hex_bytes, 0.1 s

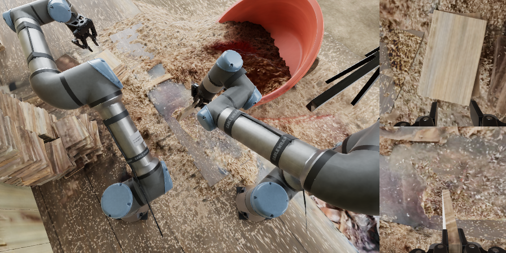R 14 770 456, -35 93 3, 56 24 -79, 15. L -528 764 812, 15 99 -2, -53 6 -85, 44. Camera 949, -2 91 41, 100 2 0

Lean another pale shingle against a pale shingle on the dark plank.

8007FB8007FA8057FBFF0800800800800800800814
